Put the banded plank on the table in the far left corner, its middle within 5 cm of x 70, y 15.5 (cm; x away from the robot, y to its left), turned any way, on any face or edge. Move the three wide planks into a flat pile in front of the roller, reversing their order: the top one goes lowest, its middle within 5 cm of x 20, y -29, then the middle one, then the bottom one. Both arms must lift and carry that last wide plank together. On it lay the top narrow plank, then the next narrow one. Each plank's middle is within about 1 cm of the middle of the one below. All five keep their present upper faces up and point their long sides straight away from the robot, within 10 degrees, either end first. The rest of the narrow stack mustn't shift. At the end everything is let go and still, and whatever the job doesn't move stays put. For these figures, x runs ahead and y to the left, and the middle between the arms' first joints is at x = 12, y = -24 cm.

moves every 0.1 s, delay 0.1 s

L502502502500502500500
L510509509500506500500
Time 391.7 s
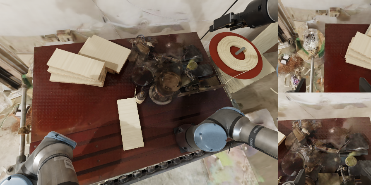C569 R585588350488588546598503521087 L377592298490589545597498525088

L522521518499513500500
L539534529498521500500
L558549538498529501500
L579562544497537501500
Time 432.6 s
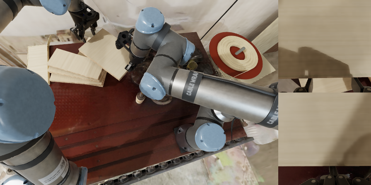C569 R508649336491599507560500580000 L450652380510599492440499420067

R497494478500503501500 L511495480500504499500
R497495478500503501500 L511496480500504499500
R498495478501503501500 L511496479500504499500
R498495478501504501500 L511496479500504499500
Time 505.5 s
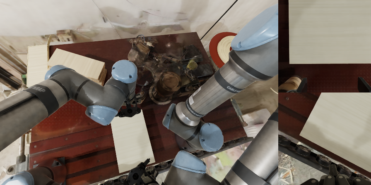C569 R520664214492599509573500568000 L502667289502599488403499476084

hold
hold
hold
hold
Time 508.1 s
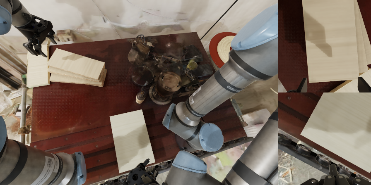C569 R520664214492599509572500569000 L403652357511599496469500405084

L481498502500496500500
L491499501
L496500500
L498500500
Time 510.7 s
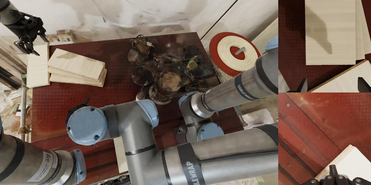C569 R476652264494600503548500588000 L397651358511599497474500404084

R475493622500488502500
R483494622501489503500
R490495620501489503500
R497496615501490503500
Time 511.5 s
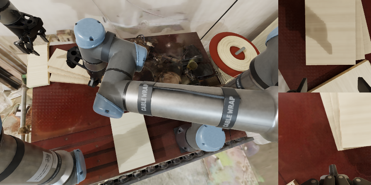C569 R469649319490599502532501595000 L397651358512599497474500404084

R510500560501495501500
R508500543501496501500
R505500527
R503500515
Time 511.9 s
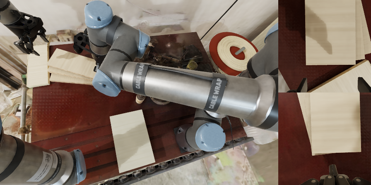C569 R471649335489599503528500596000 L397651358512599497474500404084

R501500508
R500500504
R499499502
hold
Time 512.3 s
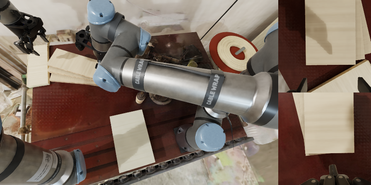C569 R472649338488599503526500596000 L397651358512599497474500404084

hold
hold
hold
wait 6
R501506500 L500506500500500500488
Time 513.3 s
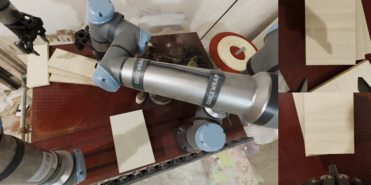C569 R471649338488599503527500596000 L397651358512599497474500404084

R500512500 L500512500500500500488
R500518500 L500518500499500500488
R500523500 L500522499
R499525500 L500525499
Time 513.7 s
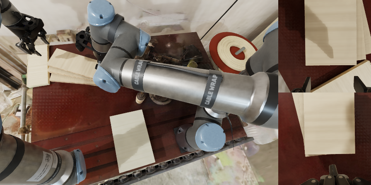C569 R472651337488599503527500596000 L397653358511599497474500404073

R499525500 L500526499
R499526499 L500526499
R500523499 L500523499
R500522500 L500523499
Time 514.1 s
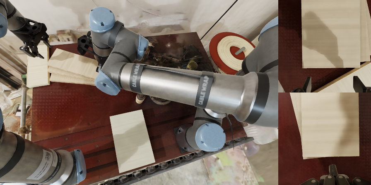C569 R471657337488599503526500596000 L397659358511599496474500404072

R500521500 L500522499
R499517500 L500518500
R499516501 L501517500
R498515501 L501516499
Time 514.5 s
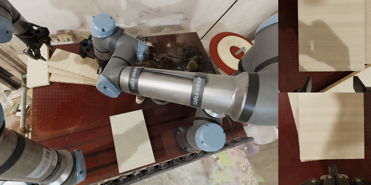C569 R471662337488599503526500596000 L397664358511599496474500404072

R497512501 L503512499
R495508502 L506508498
R493503502 L508506498
R492500502 L510504497500500499500
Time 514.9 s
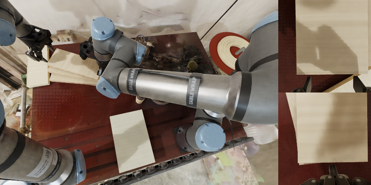C569 R471665337488599503526500596000 L397667358511599496474500404072

R492498502500500501500 L509503498
R494496501 L507500498
R495495501 L506498499
R496489501 L506492499
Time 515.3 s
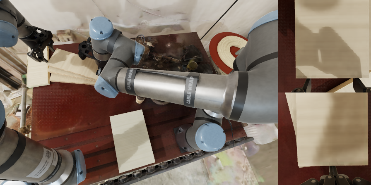C569 R470665338489599503527500596000 L398667357511599497474500403072

R496483501 L505486499
R496478501 L505481499
R495478501 L505482499
R495483501 L505487499
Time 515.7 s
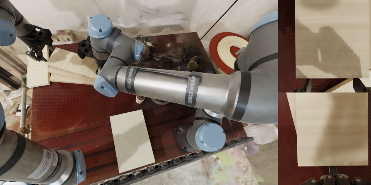C569 R470662337489599503527500596000 L398664357511599497474500403072

R495488501 L505492499
R495491501 L505496499
R495493501 L505498499
R495494501 L505499499
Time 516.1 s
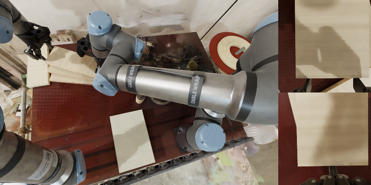C569 R470660337489599503527500596000 L398662357511599497474500403072

R495495501 L505499499
R495495501 L505500499
R495495501 L505500499
R495495501 L505500499
R495495501 L505500499
R495496501 L505500499
R495496501 L505500499
R495496501 L505500499
R495496501 L505500499
R498495496501501502500 L509500497499502499500
R502495491501502502500 L513500494499503499500
R505495486501503502500 L517500492499504499500
R507496483501504502500 L520500490499505499500
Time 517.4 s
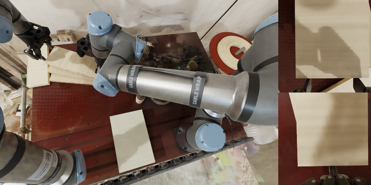C569 R470659336489599503527500596000 L399662357511599496473500404072

R508496481501504502500 L521501489499505499500
R508496480501504502500 L521501488499505499500
R508496480501504502500 L521501488500505499500
R508496481501504502500 L521501488500505499500
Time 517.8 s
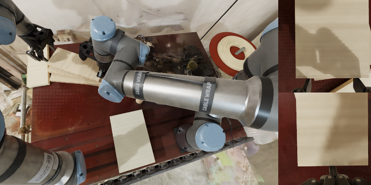C569 R473659332489599503531500595000 L402662355511599496470499405072

R508496481501504502500 L521500488500505499500
R508496481501504502500 L521500488500505499500
R508496481500505502500 L521500488499505499500
R508496481500505501500 L522500488499505499500
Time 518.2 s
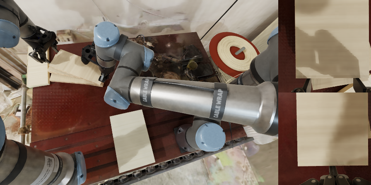C569 R476659327489599504534500594000 L406661352511599496466500406072

R508497480500505501500 L522500488499505499500
R508497480501505501500 L522501487499505499500
R509497480501505501500 L522501487499505499500
R508497480501504501500 L522501487499505499500
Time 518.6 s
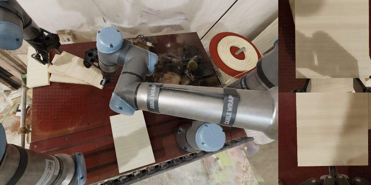C569 R479659322489599504538500593000 L410661350511599495463500407072

R508496481501504502500 L522500487499505499500
R508496481501505502500 L522500487500505499500
R508496480501505502500 L522500487500505499500
R508497480501505502500 L522501487500505499500
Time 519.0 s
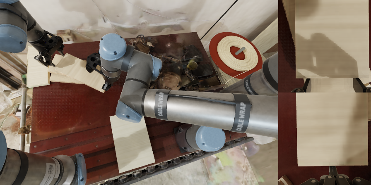C569 R482659317489599505541500591000 L414661347511599495459499409072

R508497480501505502500 L522501487499505499500
R508497480501505502500 L522501487499506499500
R508497480500505501500 L522501487499506499500
R507497481500505501500 L521500487499505499500
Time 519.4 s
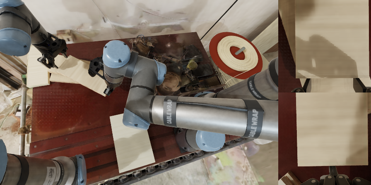C569 R485659311489599505545500589000 L418661345511599494455500410072

R507497481500505501500 L521501487499505499500
R508497481501505501500 L522501487499505499500
R508497480501505501500 L523501486499505499500
R508497480501505501500 L523501486499506499500
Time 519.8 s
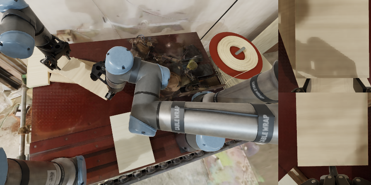C569 R487658306490599506549500587000 L422661342511599494452500412072

R508497480501505501500 L523501486499506499500
R508498480501505502500 L523501486499506499500
R508498480501505502500 L523501486499506499500
R508498481501505502500 L522501486499505499500
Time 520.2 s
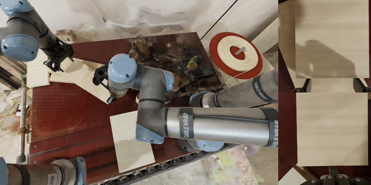C569 R490658301490599506552500585000 L426661340510599493448500415072

R508498481501505501500 L522501486500505499500
R508498481501505501500 L522502486500505499500
R508498480500506501500 L523502486500506499500
R508498480500506501500 L523502486499506499500
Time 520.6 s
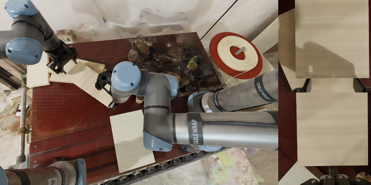C569 R492658296490599507556500583000 L431661337510599493445500417072

R508499480500506501500 L523502486499506499500
R508499480501506501500 L523502485499506499500
R508499481501505501500 L522502485499505499500
R508499481501505501500 L522502485499505499500
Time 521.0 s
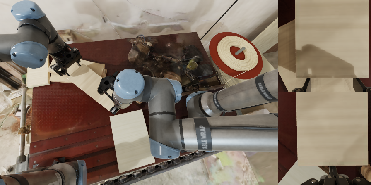C569 R495659290490599507560500580000 L435661334510599492441500419072

R508499481501505501500 L523502485499506499500
R508499481501505501500 L523502485499506499500
R508500480501506501500 L523502485499506500500
R508500480501506501500 L523502485499506500500
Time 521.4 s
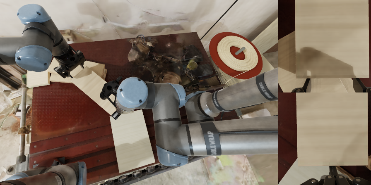C569 R497659285490599507563500578000 L440661332510599492437500422072

R508500480501506501500 L523502485499506500500
R507500481501506501500 L522502485499506499500
R507500481501506501500 L522502485499506499500
R507500481501506501500 L522503485499506499500
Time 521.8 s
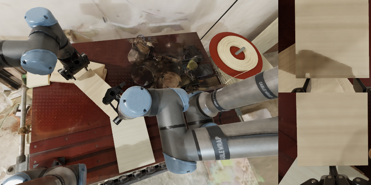C569 R500659279491599508566500575000 L444662329509599491434499425072

R508500481501506501500 L523503484499506499500
R508501481501506501500 L523503484499506499500
R508501480501506501500 L523503484499506499500
R508501480501506501500 L523503484499506499500
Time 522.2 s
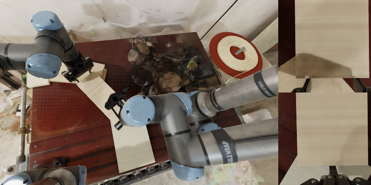C569 R502659274491599508570500571000 L449662326509599491430500428072

R507501481501506500500 L523503484499506499500
R507501481501506500500 L523504484499506500500
R507502481501506500500 L523504484499506500500
R507502481501506501500 L523504484499506500500
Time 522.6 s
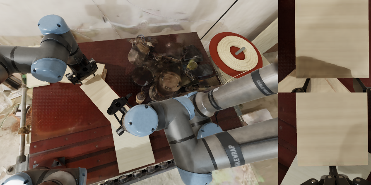C569 R504660269492599509573500568000 L453662323508599491427500432072

R507502480501506501500 L523504483499506500500
R507502480501506501500 L523504483499506499500
R507502480501506501500 L523504483499506499500
R507502481501506501500 L523504483499506499500
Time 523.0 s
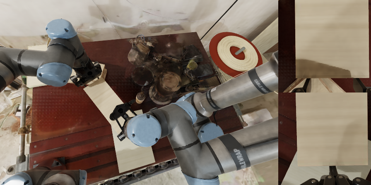C569 R506661263492599509577500564000 L458663320508599490424499435072

R507502481501506501500 L523504483499506499500
R506503481501506501500 L523504483499507499500
R506503481501506501500 L523504483499507499500
R506503481501506501500 L523505482499507500500
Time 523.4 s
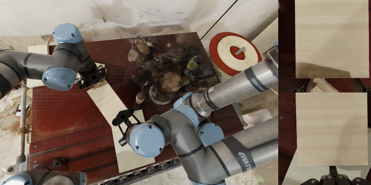C569 R508661258493599509580500561000 L463664317507599490421500439072

R506504481501506500500 L523505482499507500500
R507504481501506500500 L523505482499506500500
R506504482501506500500 L522505482499506500500
R506504482501506500500 L522505482499506500500
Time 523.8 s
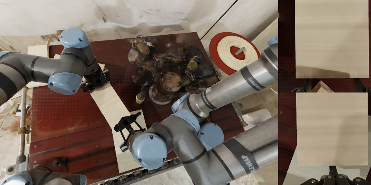C569 R510662252493599510582500557000 L468665314507599489418500443072

R506504482501506501500 L522505482499506499500
R506504482501506501500 L522506481499506499500
R506505481501506501500 L522506481499506499500
R506505482501506500500 L522506481499507499500
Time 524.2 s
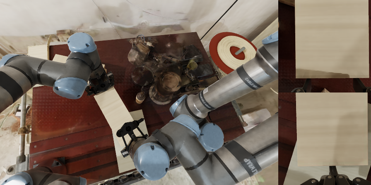C569 R512663247494599510585500553000 L473666311506599489415500447072

R506505482501506500500 L522506481499507500500
R505505483501506500500 L521506482499506500500
R505505483501506500500 L521506481499506500500
R505506483501506500500 L521507481499506500500
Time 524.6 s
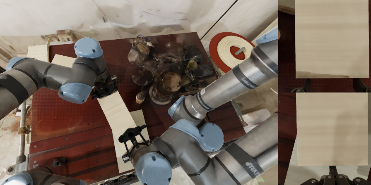C569 R513664242494599510588500548000 L477666307506599489413500452072

R505506483501506500500 L521507480499506500500
R505506482501506500500 L521508480498506500500
R505507482501507500500 L522508480498507500500
R505507482501507500500 L522508480498507500500
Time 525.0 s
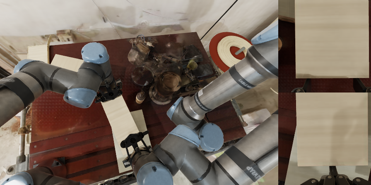C569 R515665237495599511590500544000 L482668304505599489410500456072

R505507483501506501500 L521508480498506500500
R505507483501506501500 L520508480499506500500
R505507484501506500500 L520508480499506500500
R505507484501506500500 L520508480499506500500
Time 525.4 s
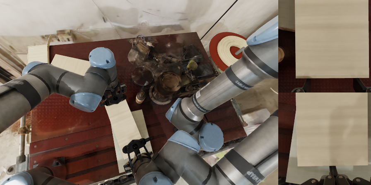C569 R516667232495599511592500539000 L487669301505599489408500460072

R505507484501506500500 L520508479499506500500
R505507484502506500500 L520508479498506500500
R504507483502506500500 L520509479498506500500
R504507484502506500500 L519509479498506500500
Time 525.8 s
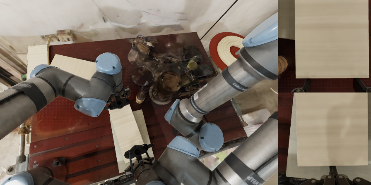C569 R518668227496599511594500535000 L491670297504599489406500465072

R504507484501506500500 L519509479498506500500
R504507484501506500500 L519509479498506500500
R504508484501506500500 L519509478498506500500
R504508484501506500500 L520509478499506500500
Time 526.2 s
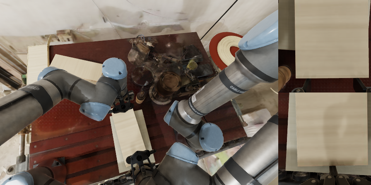C569 R519670223497599512595500530000 L496672294504599488405500469072

R504508484501506500500 L520509478499506500500
R504508484501506500500 L520509478499506500500
R503506488501504500500 L516508481498505500500
R502508493501503500500 L511509484498504500500
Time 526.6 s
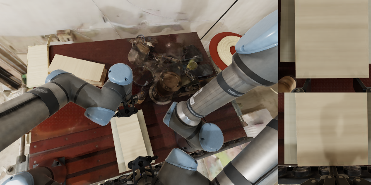C569 R520671218497599512597500526000 L500673290503599489404500474072

R501510497 L507511488498503500500
R501510500 L504511490
R500510502 L502511492
R500508503 L502509493
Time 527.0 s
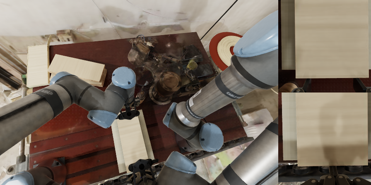C569 R520673216497599512597500524000 L502675288503599488403500476072

R500507504 L501508494
R500506504 L501506494
R500505504 L501505494
R501503500 L500503499499500500500
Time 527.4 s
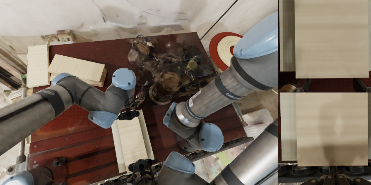C569 R520674216497599512597500524000 L502677288503599488403500476072

R501501496500500500500 L499501504
R502499494 L499500505
R501498494 L498498507
R501492494 L499492507
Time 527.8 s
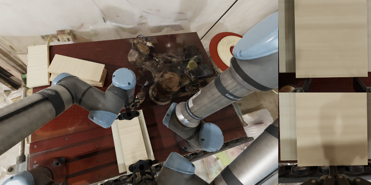C569 R521675215497599512597500524000 L502677288503599487403500476072

R500486495 L499487506
R500481496500494500500 L499482504
R500478497500487500500 L500478503
R500477498500481500500 L500476503
